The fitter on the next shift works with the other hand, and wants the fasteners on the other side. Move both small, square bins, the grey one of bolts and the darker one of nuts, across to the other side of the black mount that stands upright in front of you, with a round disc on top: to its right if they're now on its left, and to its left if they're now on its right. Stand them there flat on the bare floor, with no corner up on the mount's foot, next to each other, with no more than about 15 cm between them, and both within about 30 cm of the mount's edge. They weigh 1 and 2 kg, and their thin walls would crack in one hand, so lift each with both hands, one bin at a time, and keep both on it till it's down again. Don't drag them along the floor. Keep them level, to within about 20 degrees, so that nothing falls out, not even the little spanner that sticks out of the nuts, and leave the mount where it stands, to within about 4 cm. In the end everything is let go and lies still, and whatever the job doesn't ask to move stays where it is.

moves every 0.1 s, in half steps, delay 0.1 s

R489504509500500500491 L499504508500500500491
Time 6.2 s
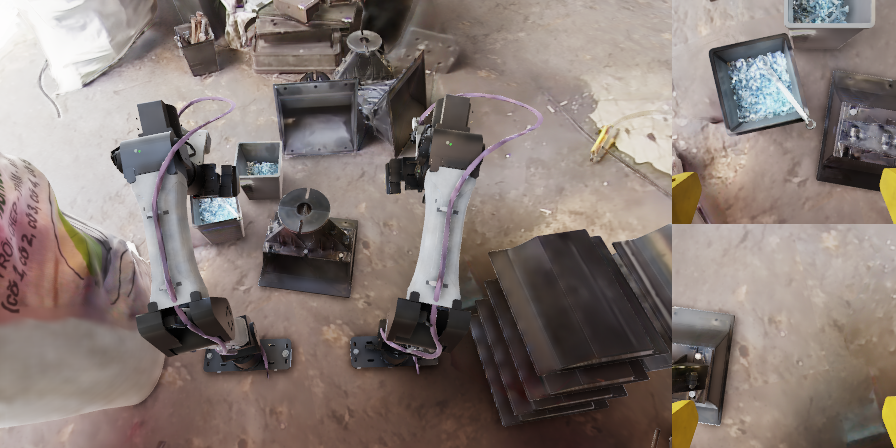C560 R549656365496588547600502505094 L433658362500586551599495509095

R479506516500500500491 L499506514502500500491
R462512529502500502486 L498512526502500500486
R453516540502502504491 L497518538504500498491
R440522553504504504487 L496524552506500498486
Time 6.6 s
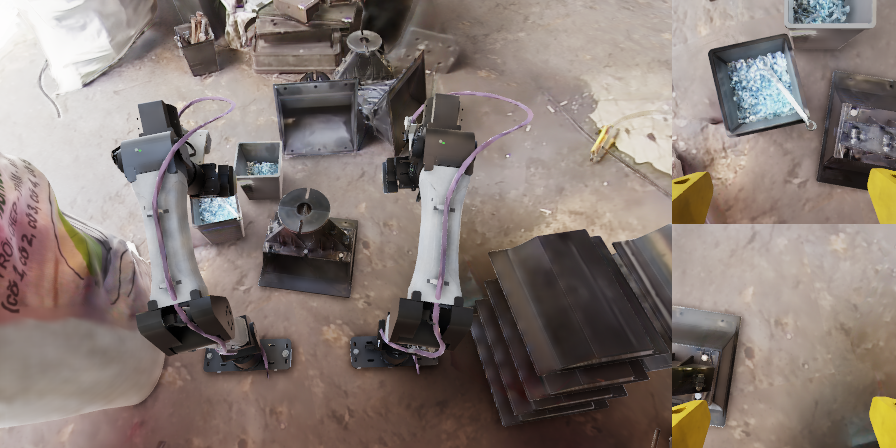C560 R544657367495588547600502508080 L432659363500586551599494509080

R433524561506508504491 L497528562508502497491
R417530573508510503486 L500530576510502495486
R410534583510512505490 L501532586512502495491
R404536588510512505486 L501536592514502495486
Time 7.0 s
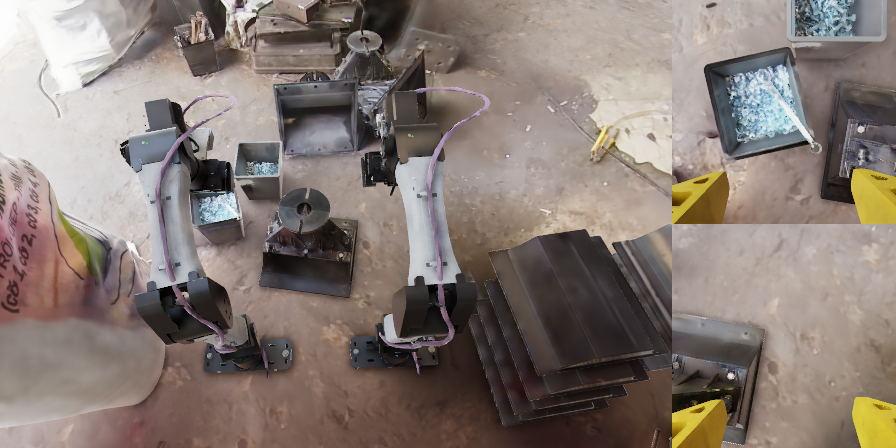C560 R529663377492588547599503511060 L431665373501586551599494508060

R403536590513514507491 L501538594514502495491
R400536588513514507487 L501534594516502495486
R396532586515514507491 L501532594515502493490
R392528583517512507486 L501532592515502493486
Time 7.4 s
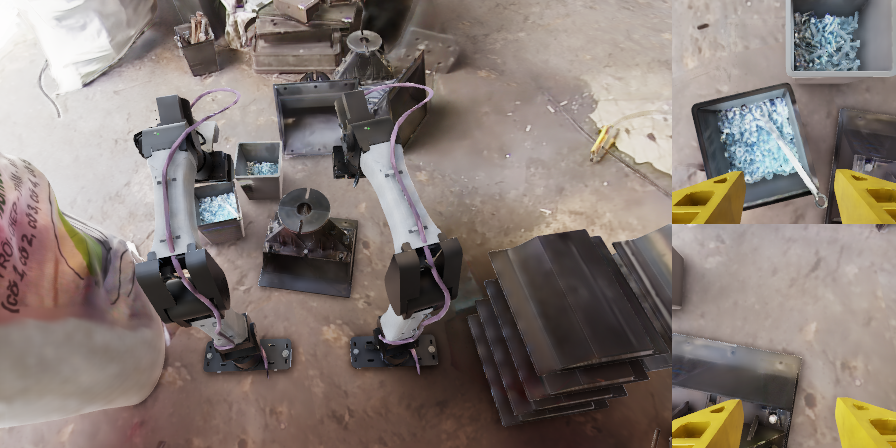C560 R512673388492588547599505509043 L430672385503585553599492507042

R388518581519512507490 L503530590515502493491
R384510577519512509493 L503528588515502493494
R381508573519512509500 L505526586516502495500
R387510565517512509500 L504520580516502495500
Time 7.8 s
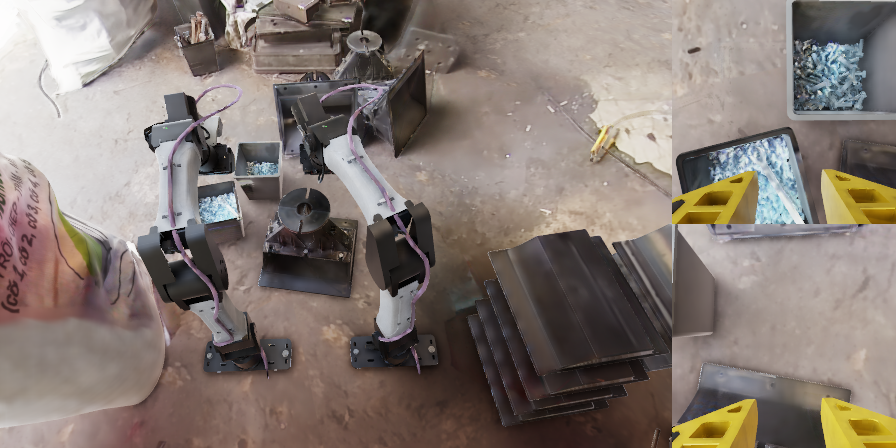C560 R495679397491586550599505509032 L429678394505583555599490507033

R394512558515510509500 L504516578516502495500
R412512549513510507500 L503510570516502495500
R423510544513510507500 L503506566518502495500
R441510537512510505500 L506502558518502497500
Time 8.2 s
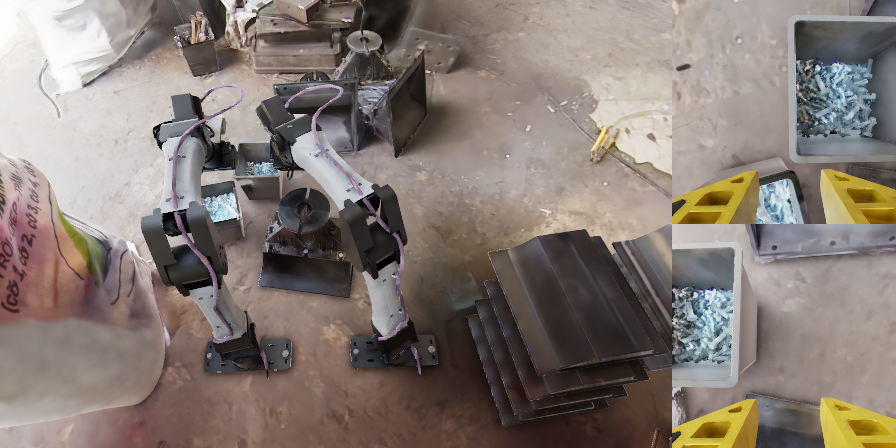C560 R477684405489584553599508508032 L429686404507582557599487506032

R452512532510508503500 L506502554516502497500
R470510526510506503500 L509506543512502497500
R480508526508506503500 L509510535510502495500
R487500519508506503500 L508504527508502495500
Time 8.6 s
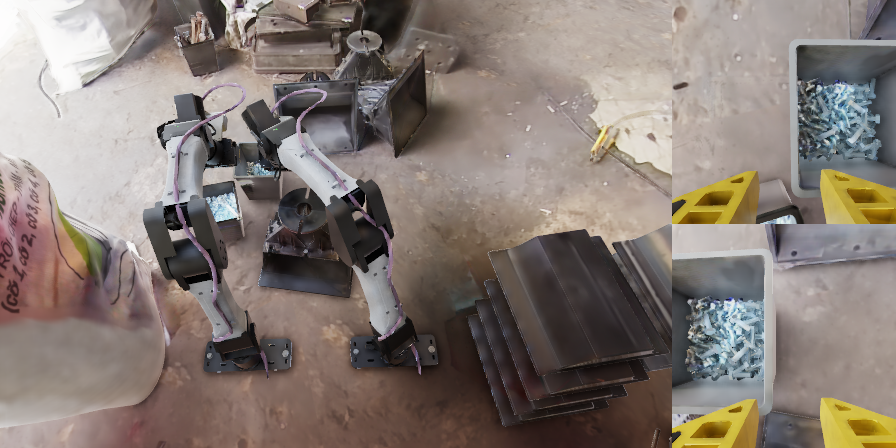C560 R471688407489583555599509506032 L429687408507580560599487505032

R491498515506504502500 L508500521508502497500
R493498513506504502500 L509502517506500498500
R495498510 L509502515506500498500
R495500510 L509504513
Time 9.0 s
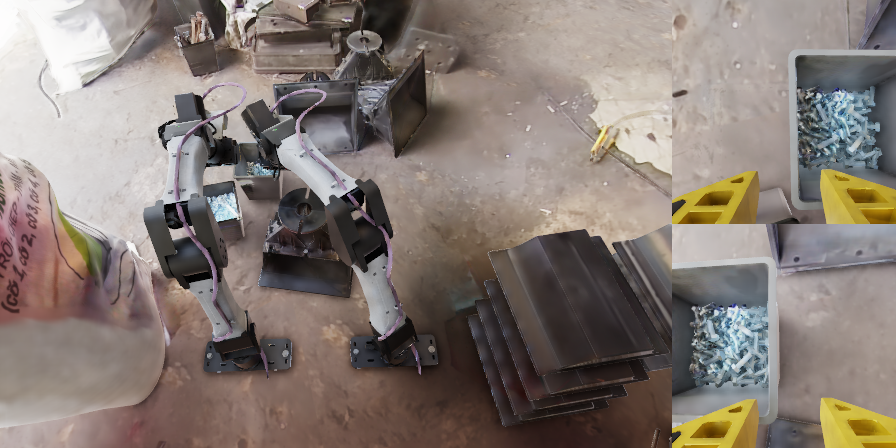C560 R471687408489582556599510506032 L429687410507578562599487505032

R495500508 L507504512
R496502506 L507504510
R496502504 L504504506
L504504502
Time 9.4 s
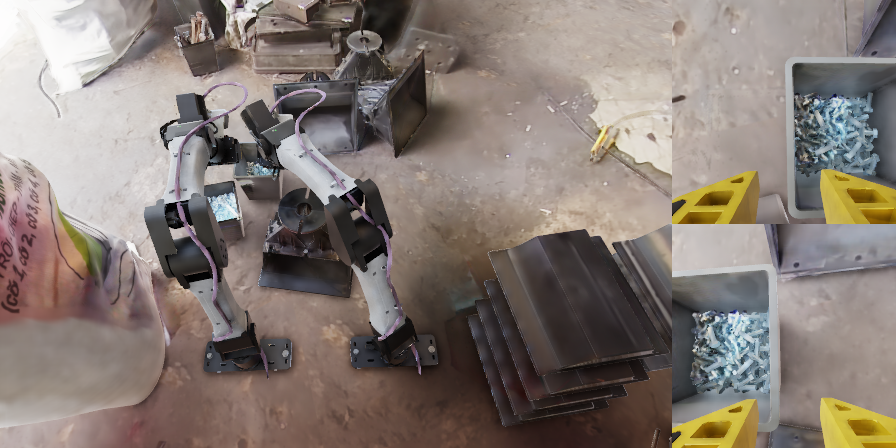C560 R471688409489581557599510504032 L429687411508577563599486505032

hold
hold
hold
hold
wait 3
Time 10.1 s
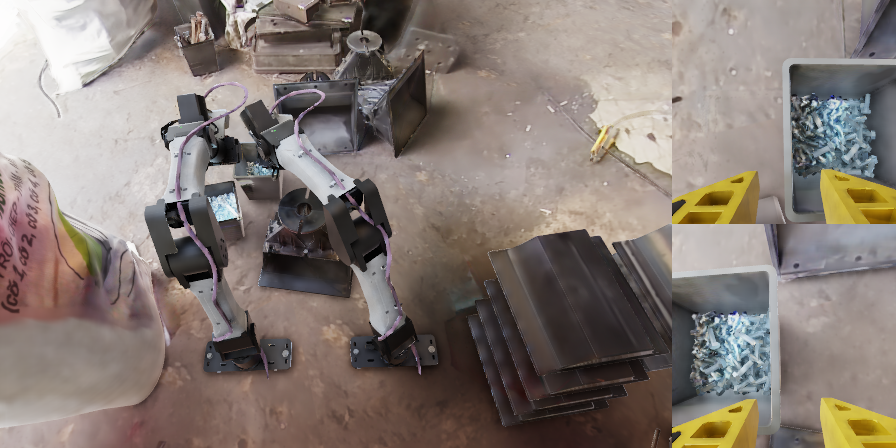C560 R471688409490581558599510504032 L430687411508577563599486505032

hold
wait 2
R495506508 L501514510
R487512519502498500500 L500526520
R484530527 L500546530500498498500
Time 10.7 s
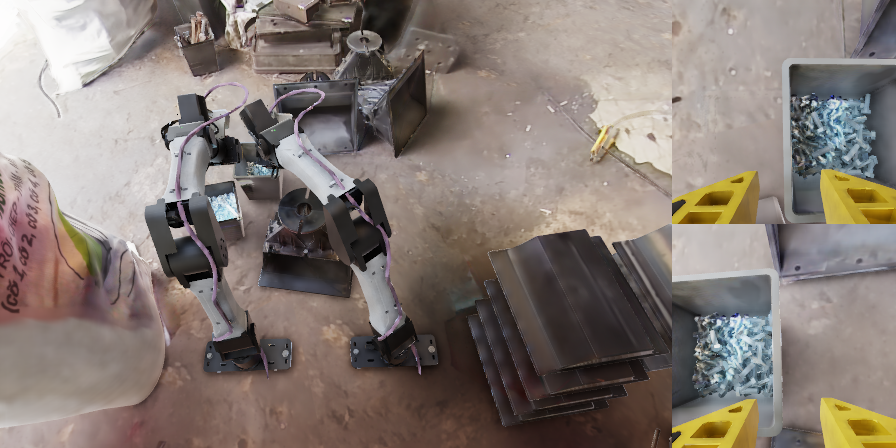C560 R470688411489580558599510504032 L430689412509578563599486505032

R486542529 L500552532
R492534521502498500500 L500536526
R496530520 L500526524
R498524520 L498518524506498502500
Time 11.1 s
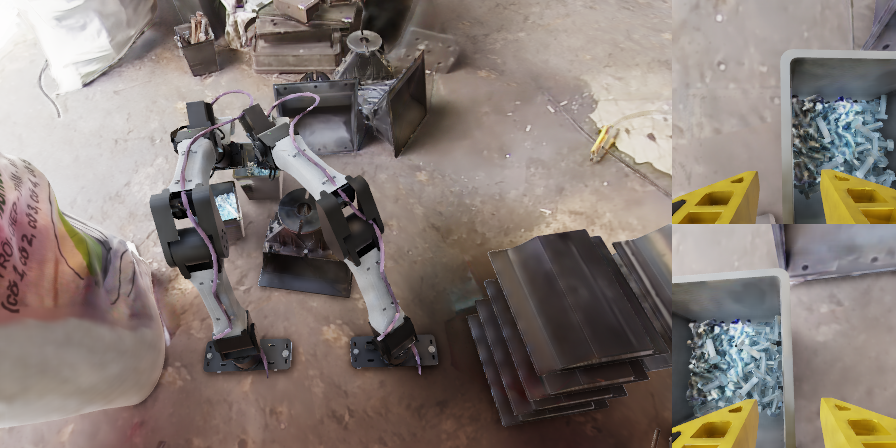C560 R467693414489580559599510504032 L431698415509579561599484505032

R501534518 L498520522506498502500
R505538510 L497518516
R507542508496496494500 L497516514
R506536506496496496500 L495512514
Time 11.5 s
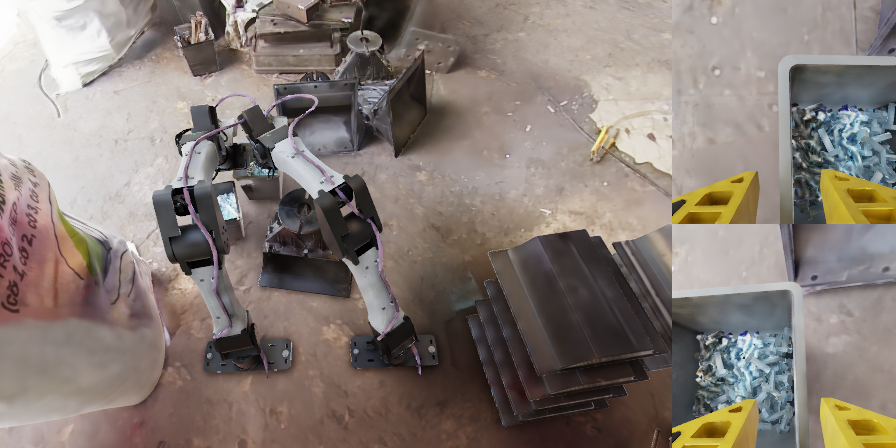C560 R466695416488579560599512505032 L431701417510578562599484505032

R506534506 L495512514
R506534506 L497514512
R508536505 L497516510
R508540505496498496500 L497514512
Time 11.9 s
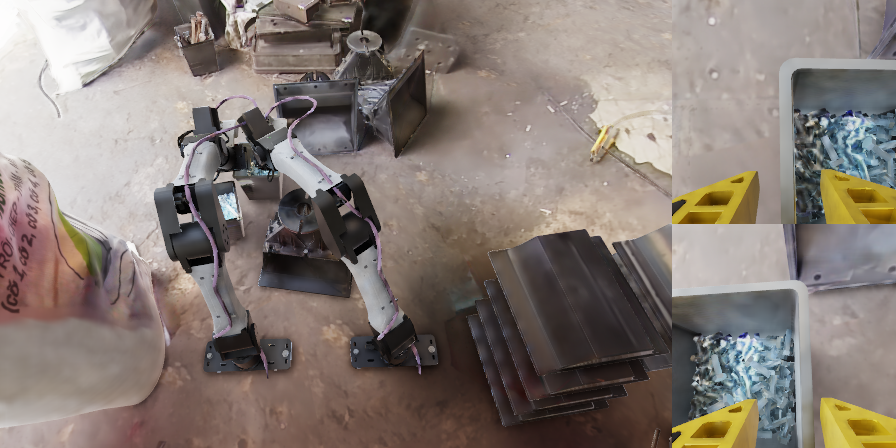C560 R465698417487578561599511506032 L431704418510578562599484505032

R510536503496498496500 L497510508
R510530503496498496500 L494506506
R512524501 L494502504
R512520501 L494498504
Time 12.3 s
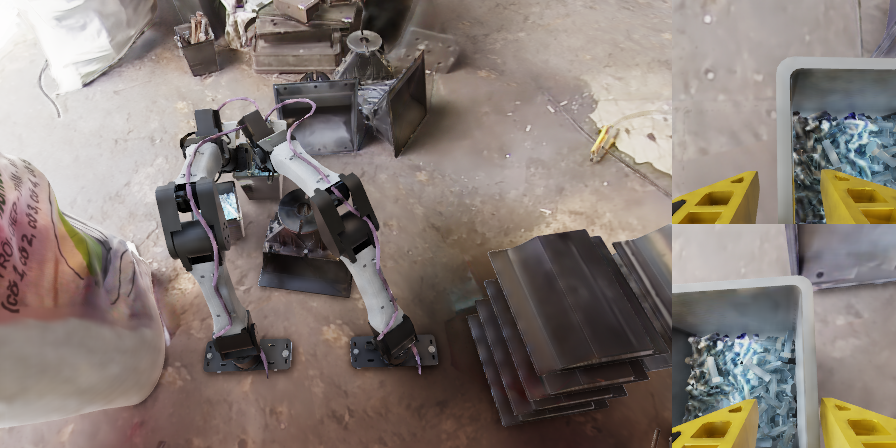C560 R465700418488579561599511506032 L431705419510578562599484505032

R514518499 L494500504
R514520499496498496500 L494500502
R512518499 L494500502
R508510499 L496500502
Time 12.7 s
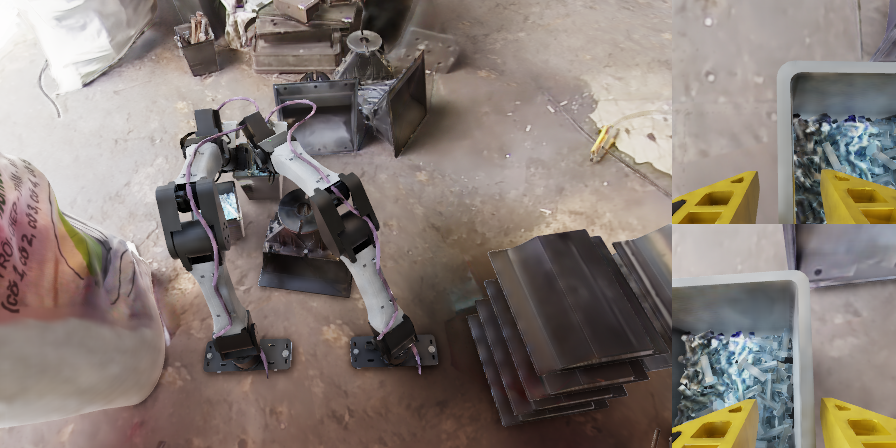C560 R465701418488579560599510506032 L431705419510577563599484505032

R502504500 L496500500
hold
hold
hold
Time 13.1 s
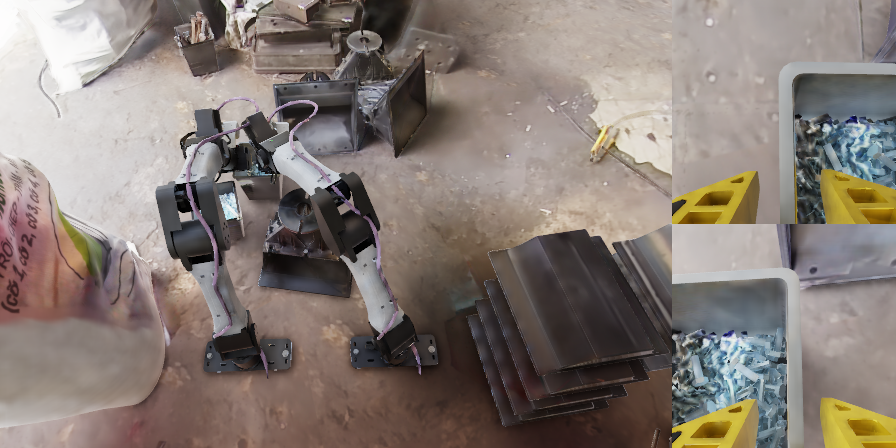C560 R466702418489580559599510506032 L431705419509577563599484505032

hold
R500500500500500500469 L500498500500500500468
R500500500500500500469 L500498500500500500468
R500500500500500500489 L500498500500500500489
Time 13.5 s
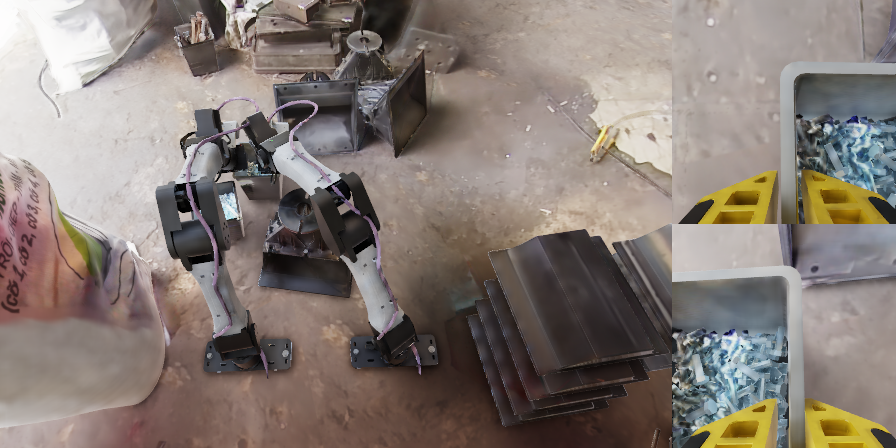C560 R467702418489580560599509506004 L431705419508577563599485505004

R496500498
R496500498
R496500498
R494488504504500504497 L499486508504500500497
R491474511508500505497 L499474516510500499497
R489454517511502507497 L498456522514500499497
R488436521515502509497 L498436528516500501497
R487422519513500507497 L498422524516500501497
R489408515513500507497 L498408522514500501497
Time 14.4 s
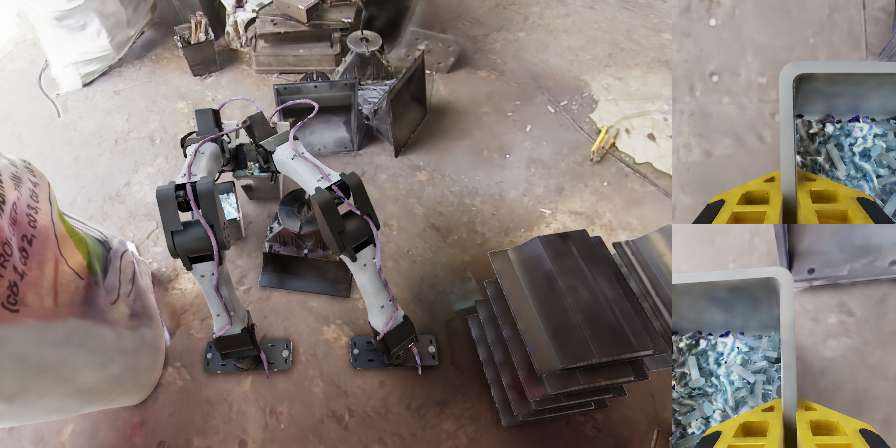C560 R467702418489580559599509506004 L431705420508578562599485506004

R491398509511500507497 L499398516512500501497
R495392508510502505497 L499388514514502501497
R499394508512502505497 L499390512514502501497
R500400506510502503497 L501396510512502501497
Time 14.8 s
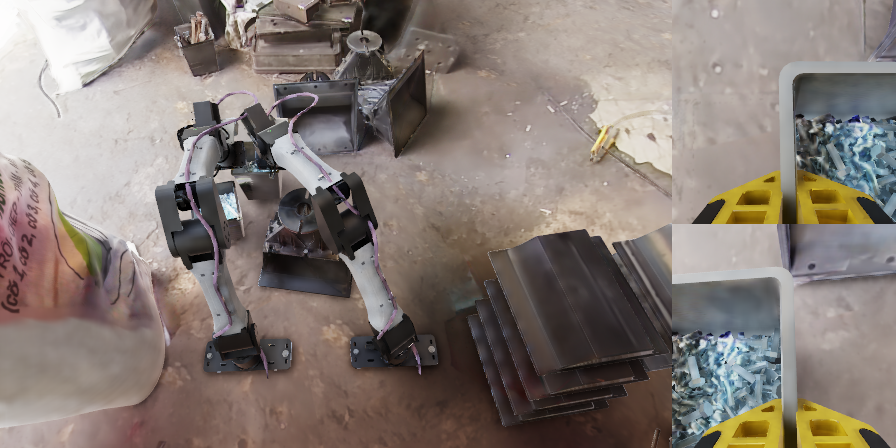C560 R467698417489583555599509507004 L431701418508581558599485507004

R500416506512504503497 L501410512514502501497
R501426510514504505497 L501420514516502501497
R501434514516504505497 L499428518518502503497
R499436516518504505497 L500430522520502502497
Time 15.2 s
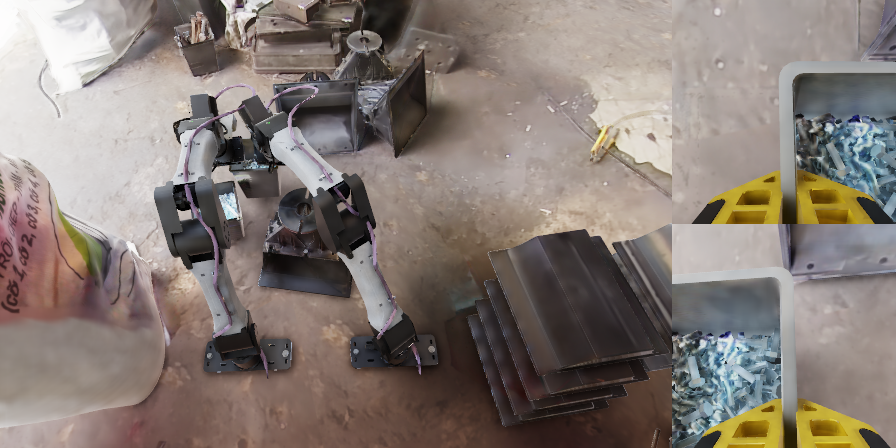C560 R467694416489585552599508507004 L431698417508583555598485508004

R499436516518504505497 L500428522520502502497
R499436516518504505497 L500428522520502502497
R499438516518504505497 L500432522520502502497
R501448514516504505497 L500442520520502500497
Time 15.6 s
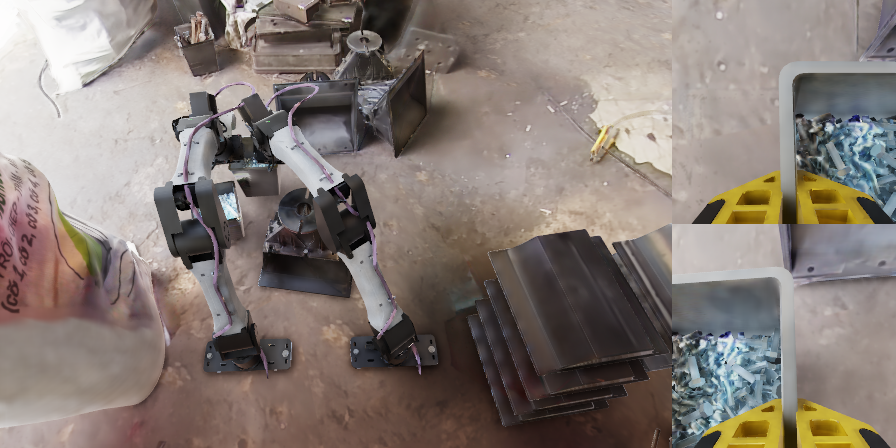C560 R467692417489584553599509507004 L431696417508582556599485508004

R503460510512504503497 L501456514516502501497
R503468508510502503497 L501464510514502499497
R502468506510502503497 L501464510514502499497
R502470506510502503497 L501466508512502501497
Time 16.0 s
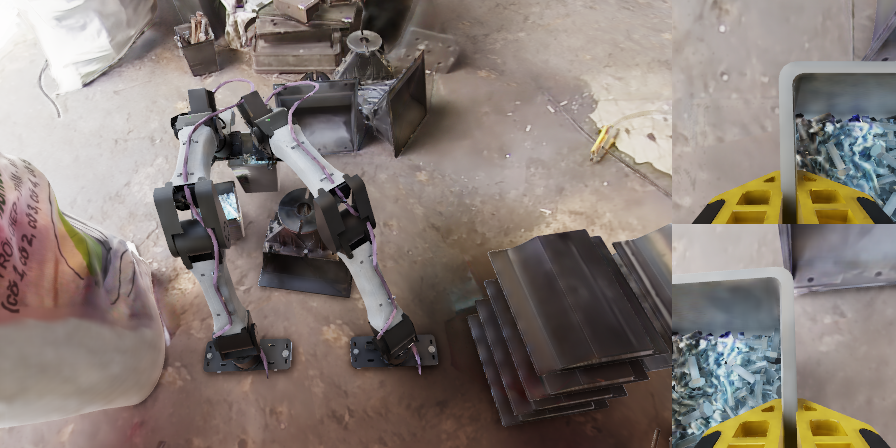C560 R467690418489582556599509506004 L431693419508581558599485507004

R500474504508502503497 L503470508510502501497
R500486504 L500482506508502501497
L498496504
R498510500 L500506504
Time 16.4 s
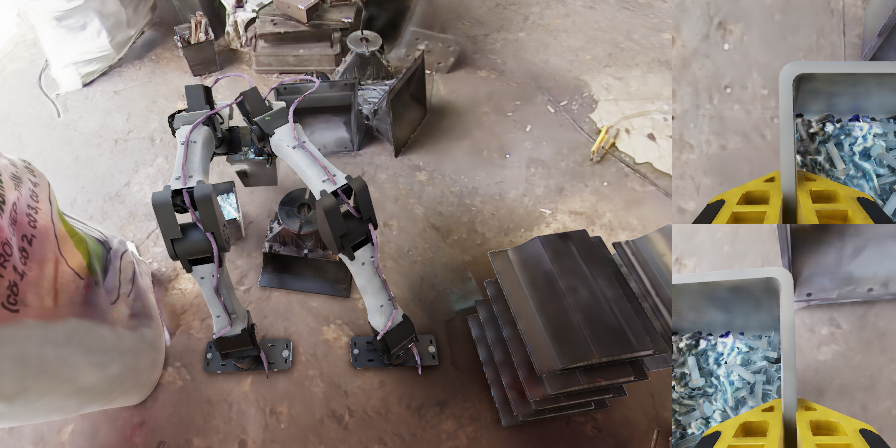C560 R467685418489579560599509507004 L431688419508578563599485506004

R496512498 L502510502
R496512498 L502510502
R496512496 L500510500
R510508493 L514504497
R523502488496502500497 L528500494
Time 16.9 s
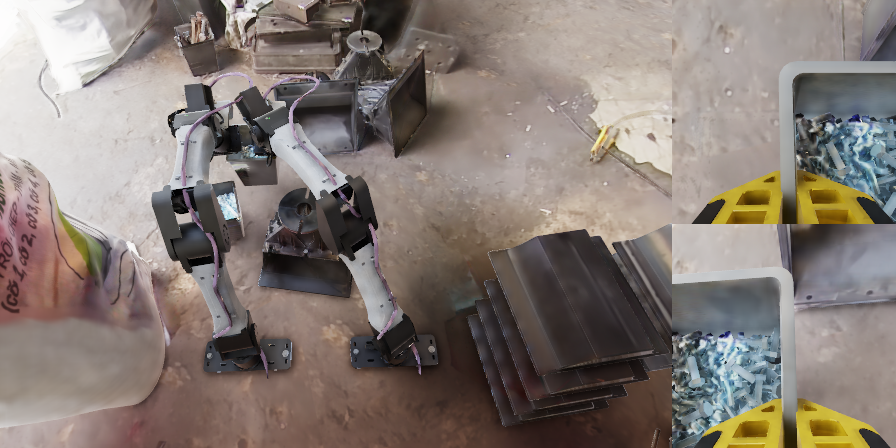C560 R467685418489579560599509506004 L431688420508577563599485506004

R545494480494504500497 L549494488498504498497
R566484475 L571484480
R580476470496502498497 L585476477498504496497
R588472467496502498497 L590472475
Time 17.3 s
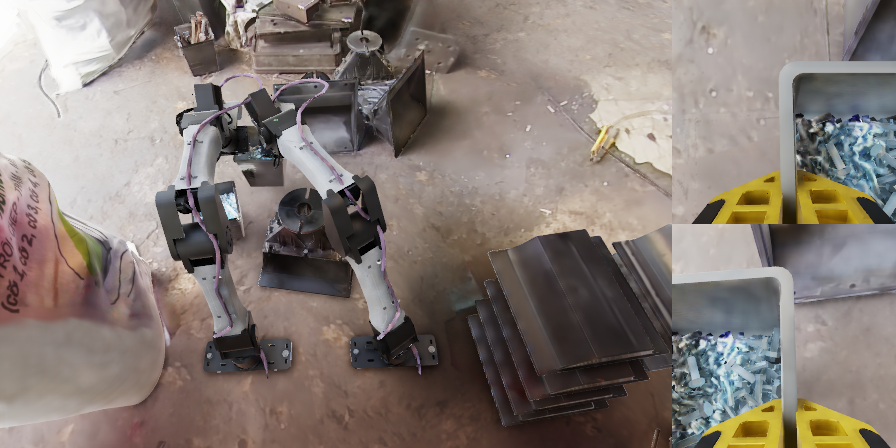C560 R474685416491579560600510502004 L438688419510578562599486501004

R578476472496500500497 L582476476498500498497
R574486474496500500497 L578484476498500498497
R572494474 L576492476
R570500474494498502497 L574498476496498500497
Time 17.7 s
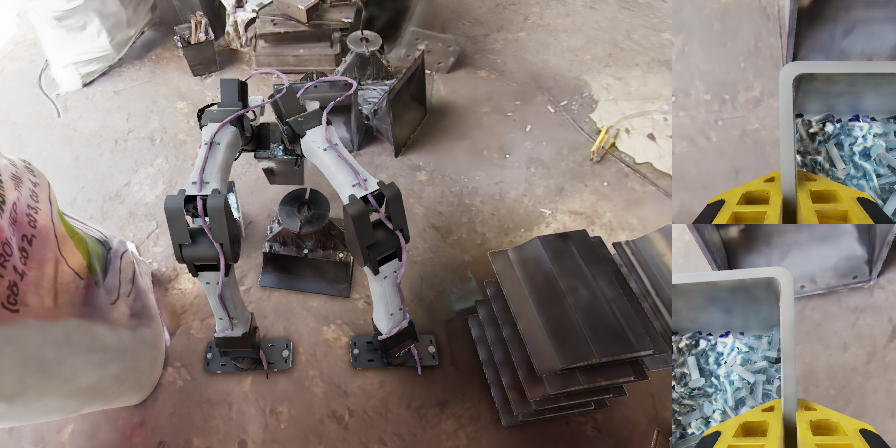C560 R489679412495579562600509497004 L453683417514577563599485496004

R572500474494498502497 L576500476496498500497
R572502476494498502497 L576500476496498500497
R566502477494496502497 L570500476
R569504479494496502497 L571500478496496502497
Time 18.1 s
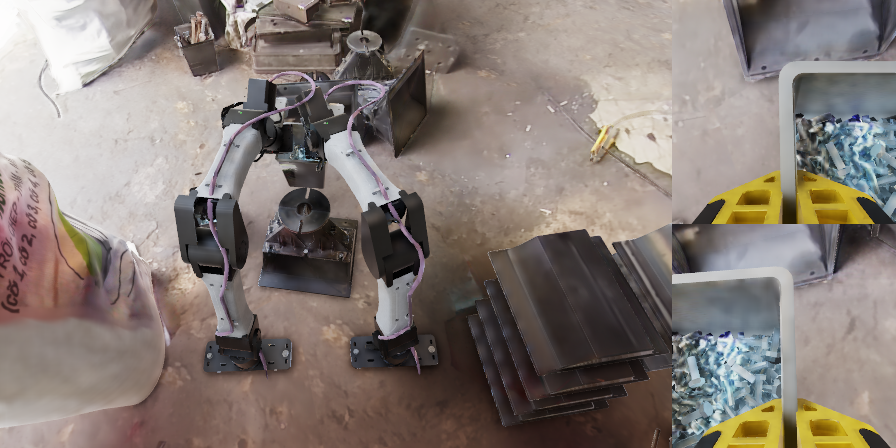C560 R505678408499579561599508491004 L469682414518577561598484491004

R569504479494496504497 L573502478496496502497
R567504481496496504497 L569500483498496504497
R569506483496496504497 L571500484498498504497
R569508485498498506497 L573502486
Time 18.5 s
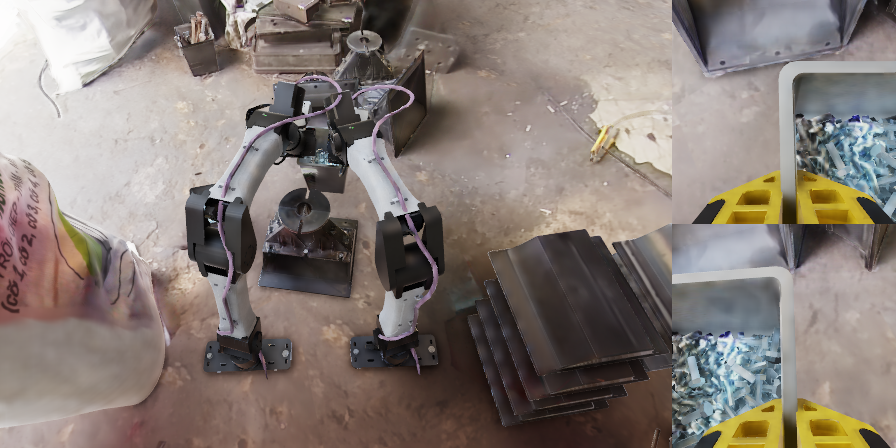C560 R518678403501580560599508488004 L483682411520577560598484488004

R567508487498498506497 L571502488500498504497
R571512486 L575508490498500504497
R575518486496500504497 L579514490
R571522488 L578518492496500504497
